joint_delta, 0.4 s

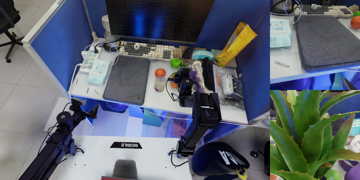R joints -2 98 36 54 0 0, 468 -332 136, 98 -6 -18, -6 -100 0, 20. L joints -16 17 1 3 10 -3, 237 210 128, 88 -42 -24, -40 -91 12, 88. Camera -130 -48 883, 52 1 -85, 2 -100 0

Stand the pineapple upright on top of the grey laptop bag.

R501458516440501500480
